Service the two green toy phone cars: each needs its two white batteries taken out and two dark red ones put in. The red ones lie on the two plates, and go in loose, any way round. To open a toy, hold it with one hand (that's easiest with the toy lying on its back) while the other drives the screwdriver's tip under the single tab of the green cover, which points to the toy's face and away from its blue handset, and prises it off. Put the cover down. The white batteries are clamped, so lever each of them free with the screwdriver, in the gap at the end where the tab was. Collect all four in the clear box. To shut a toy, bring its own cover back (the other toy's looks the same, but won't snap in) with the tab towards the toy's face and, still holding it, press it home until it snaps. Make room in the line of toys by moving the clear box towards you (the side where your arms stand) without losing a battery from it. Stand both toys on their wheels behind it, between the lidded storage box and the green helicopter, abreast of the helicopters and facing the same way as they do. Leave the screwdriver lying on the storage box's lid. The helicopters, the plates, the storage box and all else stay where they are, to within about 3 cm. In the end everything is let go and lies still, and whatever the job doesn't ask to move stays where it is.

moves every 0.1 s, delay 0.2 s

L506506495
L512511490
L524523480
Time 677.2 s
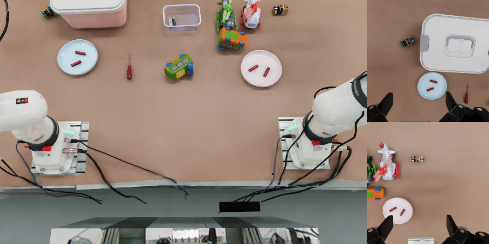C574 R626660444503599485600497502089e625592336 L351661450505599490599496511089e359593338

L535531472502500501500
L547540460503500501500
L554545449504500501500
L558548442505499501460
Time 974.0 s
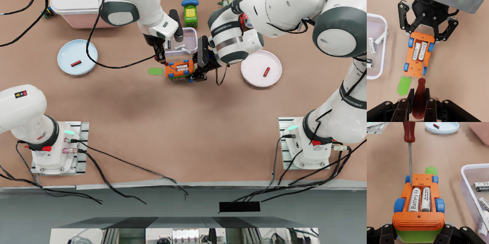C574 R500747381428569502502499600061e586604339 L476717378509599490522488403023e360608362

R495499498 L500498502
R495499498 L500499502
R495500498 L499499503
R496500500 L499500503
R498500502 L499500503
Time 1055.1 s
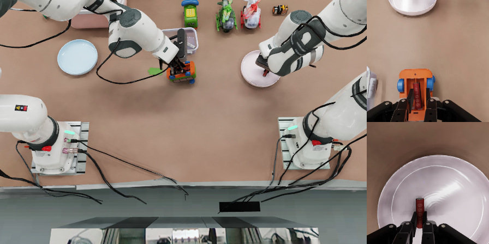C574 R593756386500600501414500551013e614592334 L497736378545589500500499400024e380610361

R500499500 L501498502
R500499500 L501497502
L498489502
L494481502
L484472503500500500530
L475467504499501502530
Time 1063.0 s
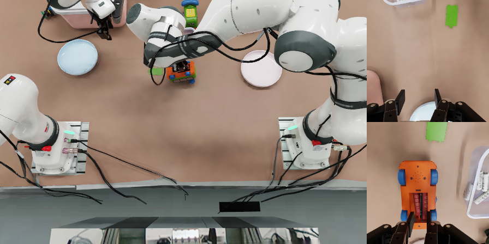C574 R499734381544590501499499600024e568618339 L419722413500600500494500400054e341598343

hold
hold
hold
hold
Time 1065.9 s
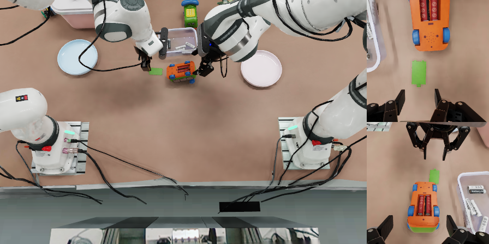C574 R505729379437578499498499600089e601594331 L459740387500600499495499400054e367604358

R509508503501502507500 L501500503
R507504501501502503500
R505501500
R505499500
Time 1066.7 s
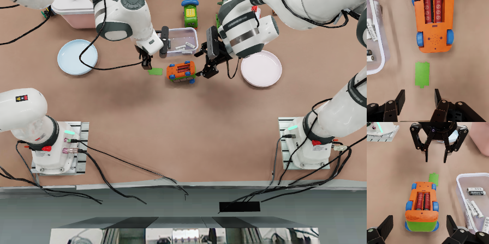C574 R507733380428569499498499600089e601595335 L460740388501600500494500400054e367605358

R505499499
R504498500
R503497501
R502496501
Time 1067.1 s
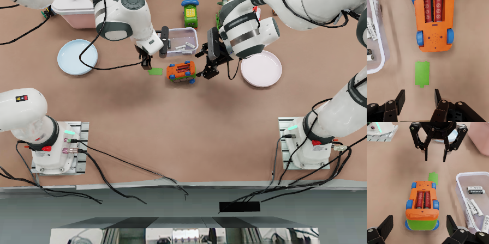C574 R508733380427569500499499600089e601595335 L459740388500600500494500400054e367605358

R501497500
hold
hold
hold
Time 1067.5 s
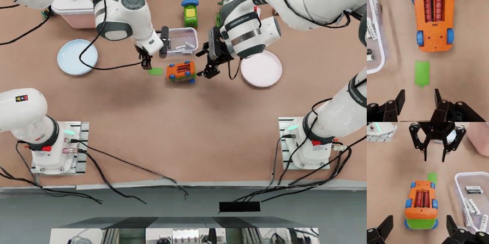C574 R509732380427569501499498600089e602595334 L459740388500600500494500400054e367605358

hold
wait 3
R495509501 L500508500500500500495
R490517501 L500516500500501500495
R485527502499500500500 L501528499
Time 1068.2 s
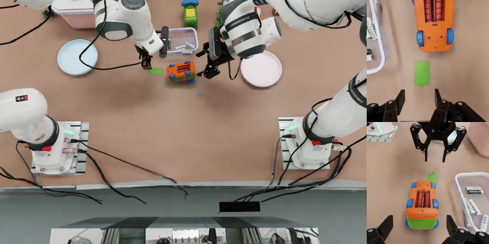C574 R509732380427569501499498600089e602595334 L459740388500600500494500400054e367605359

R480535503 L503537498499502499500
R477538504 L506536497498502498500
R476539505498500499500 L508533497497502497500
R478535505 L508526498497501497500
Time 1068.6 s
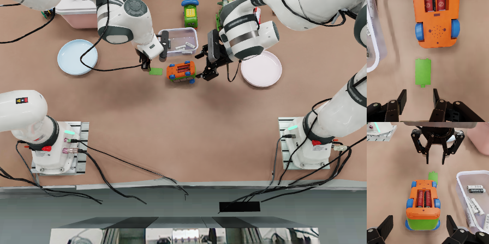C574 R507736379427568501501498600089e600596337 L457746389497600502493502400049e370607361

R481530506 L508521500498500496500
R486522506e476515509 L507517500499500496500
R491516507e480510502 L507514500499500497500
R493511505 L506511499499500497500
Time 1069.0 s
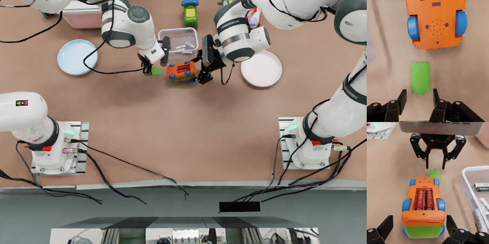C574 R503743379427568500501501600089e595601343 L458754388497600500491500400049e372612366

R492507503 L506508499500500497500
R493505503500499500460 L506506499500500497500
R494505505500500501460 L505506499500500497500
R495506504500500500460 L505505500499500497500
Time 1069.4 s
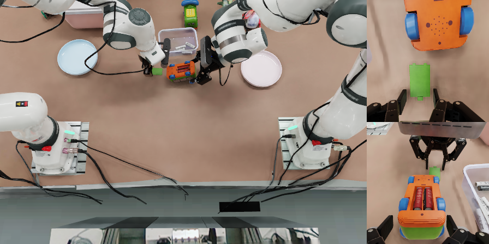C574 R502745379428569501500500600088e592602343 L458757388497600500491500400049e373614368

R496507502499500500460e489504496 L505506500499500497500
R498506500499500500460e490503495 L505506500499500497500
R500506498499500499460 L505507499499500497500
R502507497499500498460 L506506498499500497500
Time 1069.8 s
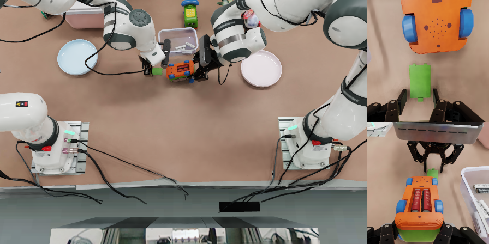C574 R501745381426568501500499600061e590602342 L458758388497600500491500400049e373615368

R503507497 L506505498499500496500
R504508498 L505505498499500497500
R504510498 L505505498499500497500
R504509498 L505505498499500497500
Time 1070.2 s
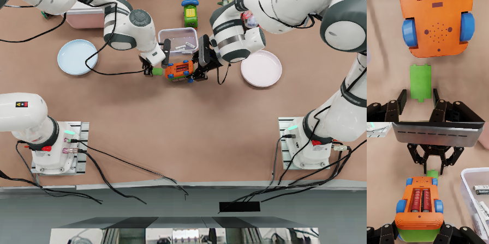C574 R500745381426568501500499600061e589603341 L458758389497600500491500400049e373615368

R504509498 L505505498499500497500
R504509498 L504505498499500497500
R504509498 L502505497
R500500500500500500490 L500500500500500500500
hold
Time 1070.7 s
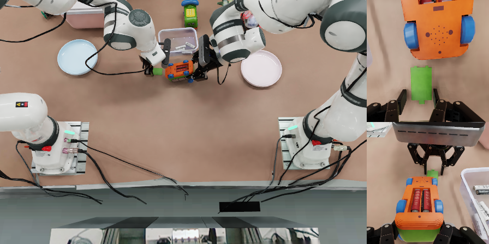C574 R500745381426568501500499600061e589603341 L459758389498600501491501400050e373615368

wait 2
L500500500500500500460
L500500500500500500460
L499499500500500500460
L496498499500500501466
L496498499500500501466
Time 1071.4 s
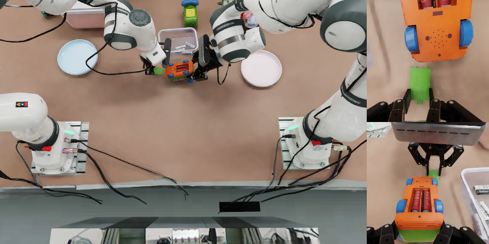C574 R500745381426568501500499600061e589603341 L460758389499600501491501400035e373615368

L496498499500500501466
L496498499
L496498499
L496498499
L496498499
L496498499
L496498499
L496498499
L496498499
L497498499
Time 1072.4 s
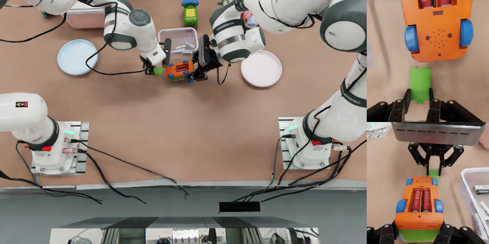C574 R500745381426568501500499600061e589603341 L460758389498600501491501400035e373615368

L498498499
L499498499
L499498499
hold
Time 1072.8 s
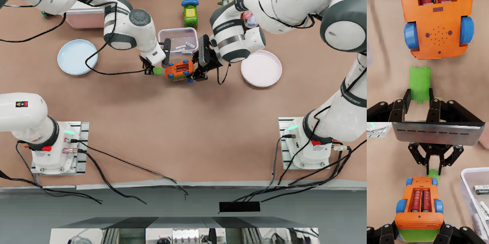C574 R500745381426568501500499600061e589603341 L459758389498600501491501400035e373615368

hold
hold
hold
hold
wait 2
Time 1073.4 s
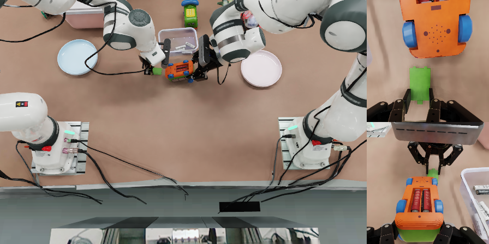C574 R500745381426568501500499600061e589603341 L459757389497600501491501400035e373615368

hold
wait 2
L502491500
L502481500
L501464501
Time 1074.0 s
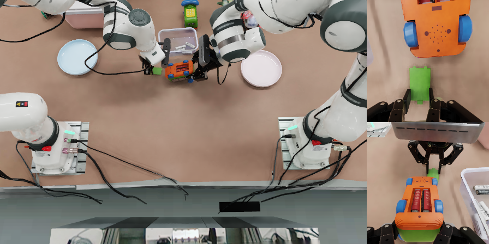C574 R500745381426568501500499600061e589603341 L459757389497600501491501400035e373614367

L498451502
L502447501501500499490
L507447500502499497490
L520457496502498493490
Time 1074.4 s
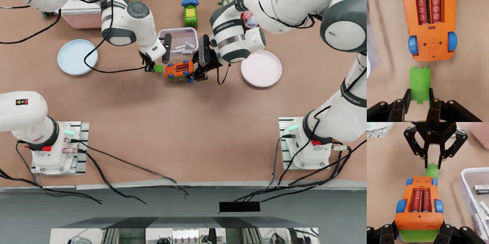C574 R500745381426568501500499600061e589603341 L461747388500600499492499400035e370610364

L531465492502496490490
L545471488501495486490
L556473486500493482490
L554476488500493482490
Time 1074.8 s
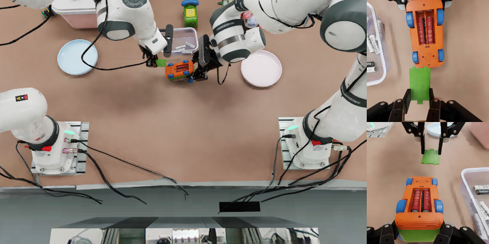C574 R500745381426568501500499600061e589603341 L468734385507600500493501400035e367604357

L550479491500493484490e510500498
L540491495500494488490e514503502
L532502498500495492490
L523510503500496495490
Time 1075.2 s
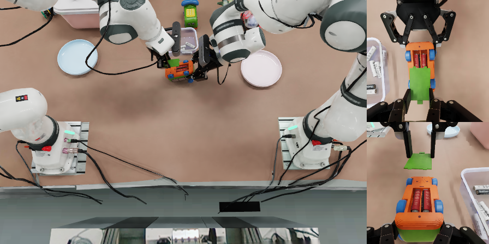C574 R500745381426568501500499600061e589603341 L482728380523597501498502400035e369603356

L518513507501497497490
L516511510501498497490
L516509512501498497490
L516507511501498497490
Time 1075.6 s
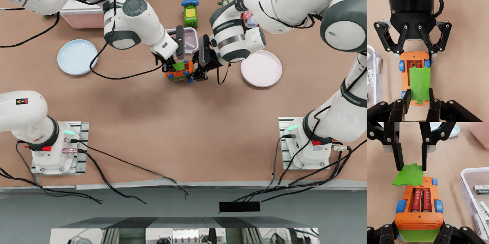C574 R500745381426568501500499600061e589603341 L486731378526597501500501400034e373604356

L516508510501498497490
L515506509500499497490
L515504508500499497490
L514503507500499497490
